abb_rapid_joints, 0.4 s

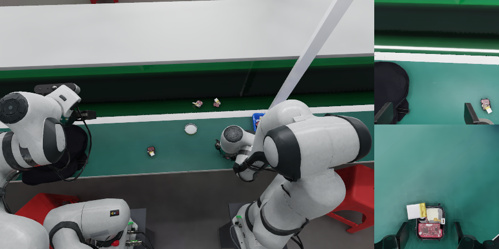R joints 54 2 -48 -169 -58 173 105, 310 -230 14, 13 -12 -98, -66 -75 0, 61. L joints 4 -63 7 -160 4 124 6, 347 371 386, 46 2 -89, 4 -100 0, 90. Camera -99 6 1113, 48 -3 -88, -6 -100 1
T_ROB_R: MoveAbsJ [54.4,1.8,-47.7,-168.7,-58.0,173.2,105.1], vmax, fine, tool0;
T_ROB_R: g_MoveTo 60.9;
T_ROB_L: MoveAbsJ [4.5,-63.0,7.1,-159.5,4.0,123.5,5.7], vmax, fine, tool0;
T_ROB_L: g_MoveTo 89.6;

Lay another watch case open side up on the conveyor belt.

T_ROB_R: MoveAbsJ [54.2,1.0,-47.6,-168.9,-58.0,172.9,104.9], vmax, fine, tool0;
